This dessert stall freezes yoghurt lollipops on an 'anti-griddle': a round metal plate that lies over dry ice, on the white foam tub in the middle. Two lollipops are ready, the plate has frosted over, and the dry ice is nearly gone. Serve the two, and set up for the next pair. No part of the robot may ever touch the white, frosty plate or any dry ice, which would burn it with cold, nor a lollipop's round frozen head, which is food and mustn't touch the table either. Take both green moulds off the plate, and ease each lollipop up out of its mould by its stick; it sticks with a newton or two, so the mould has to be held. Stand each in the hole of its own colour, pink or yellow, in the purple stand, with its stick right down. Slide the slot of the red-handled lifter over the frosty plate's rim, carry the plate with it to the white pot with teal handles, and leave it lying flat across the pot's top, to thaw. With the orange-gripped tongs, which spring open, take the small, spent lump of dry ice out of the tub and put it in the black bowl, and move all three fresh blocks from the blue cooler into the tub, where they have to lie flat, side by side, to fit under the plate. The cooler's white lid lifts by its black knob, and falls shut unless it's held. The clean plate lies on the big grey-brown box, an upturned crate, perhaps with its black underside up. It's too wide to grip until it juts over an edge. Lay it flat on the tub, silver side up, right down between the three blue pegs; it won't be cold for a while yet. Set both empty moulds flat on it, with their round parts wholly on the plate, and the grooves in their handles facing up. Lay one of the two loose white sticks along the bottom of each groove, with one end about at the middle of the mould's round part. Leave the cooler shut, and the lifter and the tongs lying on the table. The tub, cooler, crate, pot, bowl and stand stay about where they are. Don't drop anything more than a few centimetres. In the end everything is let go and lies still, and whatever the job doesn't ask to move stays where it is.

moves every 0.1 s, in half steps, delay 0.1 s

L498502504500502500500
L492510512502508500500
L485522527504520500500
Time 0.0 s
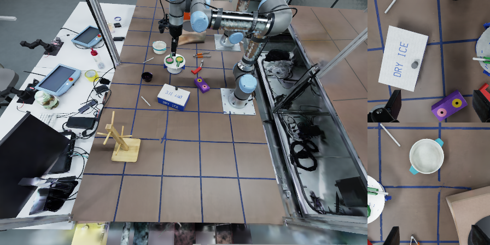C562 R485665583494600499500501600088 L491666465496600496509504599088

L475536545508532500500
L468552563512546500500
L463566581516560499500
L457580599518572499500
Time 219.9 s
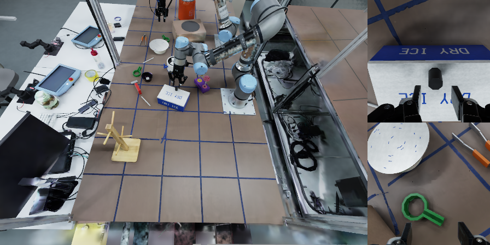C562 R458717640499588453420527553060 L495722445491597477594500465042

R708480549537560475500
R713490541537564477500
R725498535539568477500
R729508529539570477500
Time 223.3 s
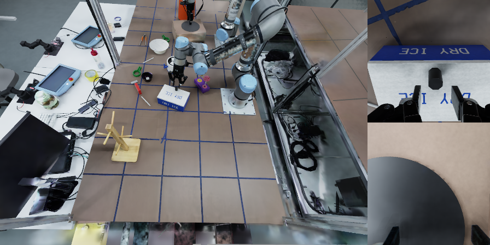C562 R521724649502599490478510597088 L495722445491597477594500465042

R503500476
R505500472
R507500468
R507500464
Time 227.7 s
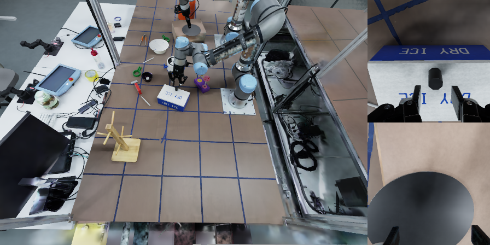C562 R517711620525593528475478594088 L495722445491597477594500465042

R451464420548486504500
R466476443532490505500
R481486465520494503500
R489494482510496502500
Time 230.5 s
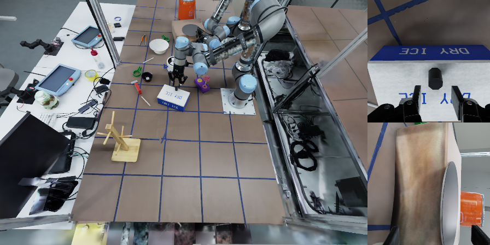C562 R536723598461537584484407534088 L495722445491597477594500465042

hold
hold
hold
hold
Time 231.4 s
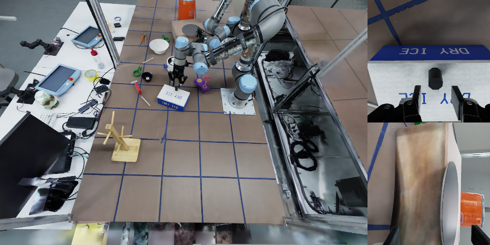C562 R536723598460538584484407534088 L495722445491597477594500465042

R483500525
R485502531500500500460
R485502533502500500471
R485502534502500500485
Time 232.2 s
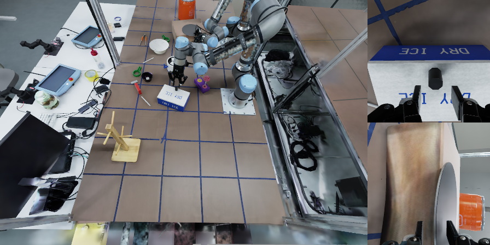C562 R533722604460538584484407534033 L495722445491597477594500465042

R495502518
R496496514
R496492510
R496486510
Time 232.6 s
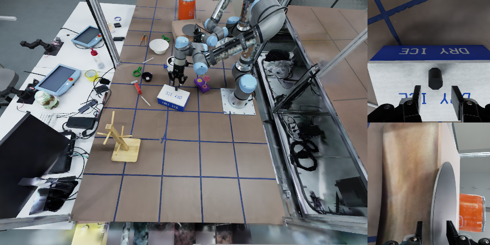C562 R532722606460538584484407534033 L495722445491597477594500465042

R496482510
R496472510
R496466508
R498458508
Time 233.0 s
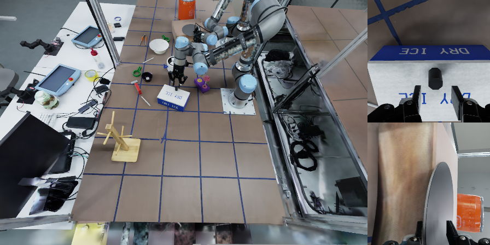C562 R531720607460538584484407534033 L495722445491597477594500465042

R498454508
R496452508
R496450508
R496450508
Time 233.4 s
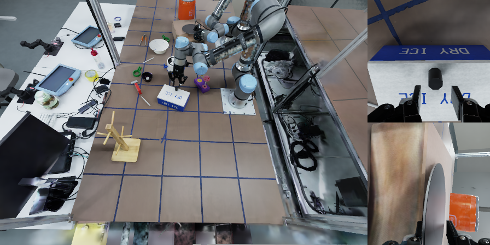C562 R531715608460538584484407534033 L495722445491597477594500465042

R496458506
R496460508
R496462508
R496472508
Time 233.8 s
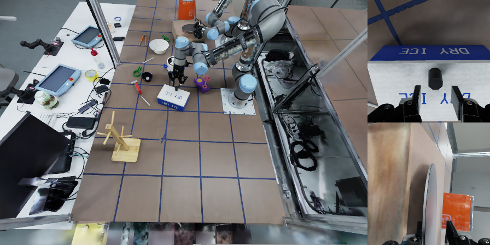C562 R531710609460538584484407534033 L495722445491597477594500465042

R496480506
R498488504502500500468
R498494502502500500468
R498496502502500500468
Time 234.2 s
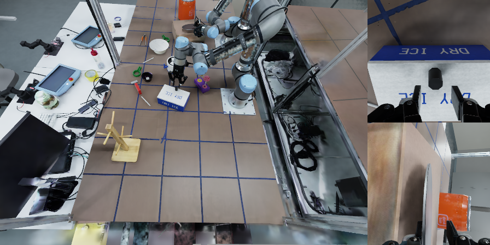C562 R530707609460538584484407534033 L495722445491597477594500465042

hold
R498498502500500500478
R500500502500500500494
hold
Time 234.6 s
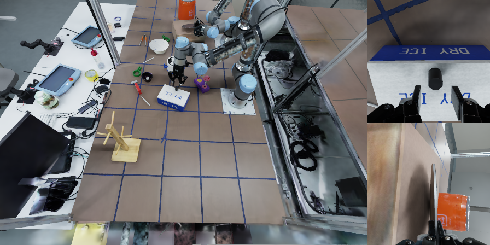C562 R530707609460537584484407534005 L495722445491597477594500465042

hold
R500492500
R502484500
R502476500
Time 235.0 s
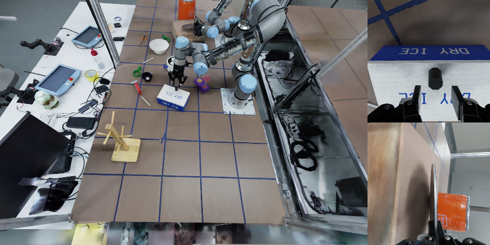C562 R530707610460537584484407534005 L495722445491597477594500465042

R500470500
R500466498
R500466498
R500474498
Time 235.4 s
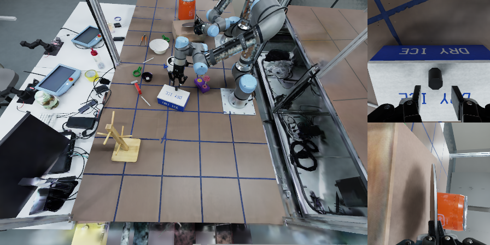C562 R530703610460537584484407534005 L495722445491597477594500465042

R500482498
R500490498
R500494498
hold
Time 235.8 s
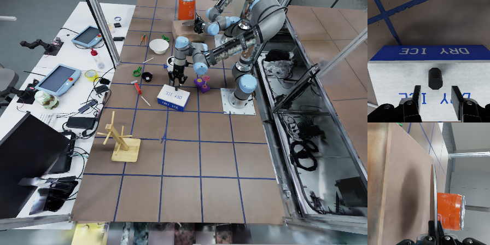C562 R530701610460537584484407534005 L495722445491597477594500465042

hold
hold
hold
hold
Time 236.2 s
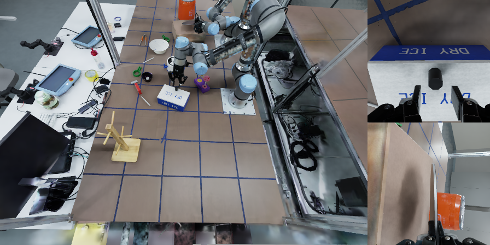C562 R530700610460537584484407534005 L495722445491597477594500465042

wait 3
R496500494498500498496
R485488478490500492496
R468468453480500487496
R455440421467496477496
R451404394455494471496
R458368369445488466496
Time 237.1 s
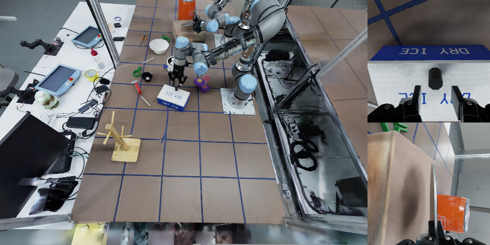C562 R527698604462546581479411541005 L495722445491597477594500465042

R475334355437484462496
R501306352433480462496
R527290357433476464496
R533332395449480474496
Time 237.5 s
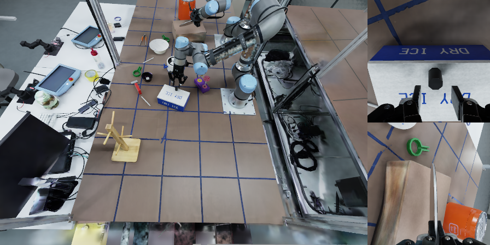C562 R523681588467569564464428559005 L495722445491597477594500465042

R547338408455480477496
R552358426461482481496
R548382444469484485496
R537416463478490491496
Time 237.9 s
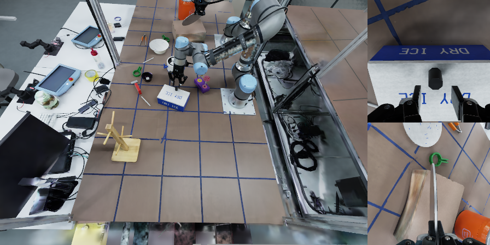C562 R527661576470584546452445569005 L495722445491597477594500465042

R525446479486494494496
R516470489494496496496
R508484496
R504492498
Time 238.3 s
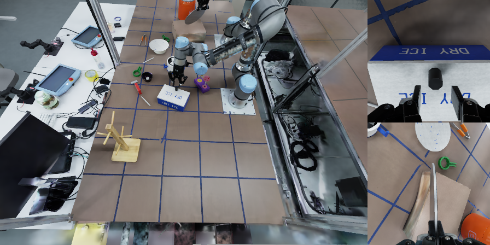C562 R531653572472588539448452571005 L495722445491597477594500465042

R504494500
R502496500
hold
hold
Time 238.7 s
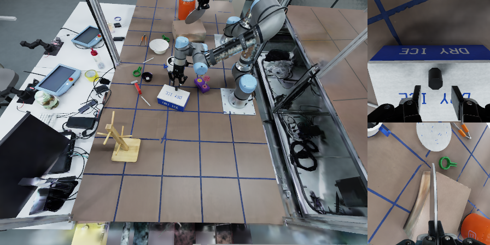C562 R531652572472588539447452570005 L495722445491597477594500465042

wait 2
R496506498500500498496
R490516486498496486496
R477534469497490470496
R462558449494484448496
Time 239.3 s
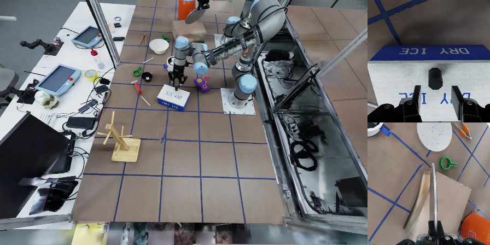C562 R531653571473588538446453570005 L495722445491597477594500465042

R448580432490480428496
R435600414481476411496
R425616400471474397496
R414628391456474387496
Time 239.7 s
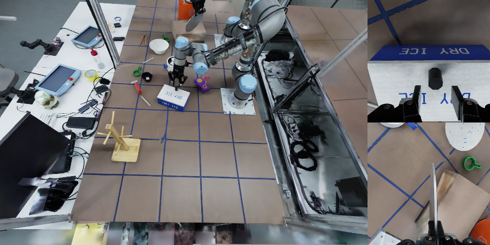C562 R526661563495594533430473566005 L495722445491597477594500465042

R404636385442478382496
R392640381430484382496
R378640384418494387496
R364638390409506395496
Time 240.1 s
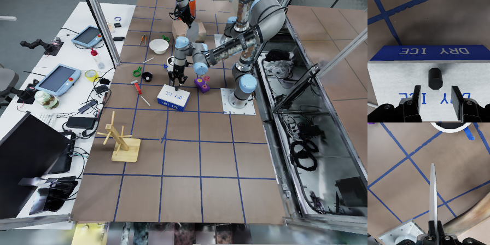C562 R515677549538591515422523559005 L495722445491597477594500465042

R351636401405516405496
R341634413403528417496
R338628429408536431496
R340622447416540445496
